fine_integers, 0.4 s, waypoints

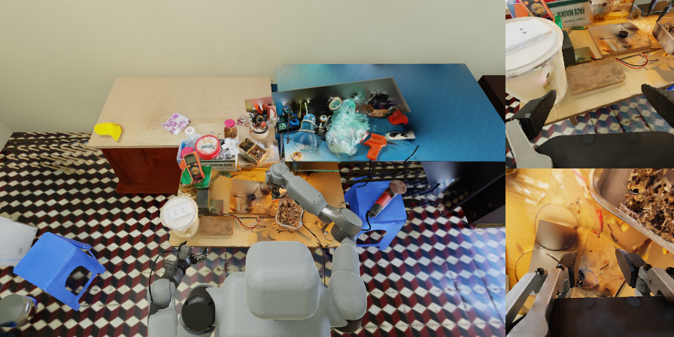R 593 -32 95, 11 9 -99, -94 -31 -14, 47. L 295 324 179, 77 -24 -58, -27 -96 4, 100. Camera -94 49 1421, 54 2 -84, 1 -100 -1
59291,-3183,9457,-24394,17513,-645,4723,29538,32379,17869,26396,-3346,13431,10040

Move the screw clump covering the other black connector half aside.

57307,-12999,8560,-23726,19822,-435,4766,29538,32379,17869,26396,-3346,13431,10040
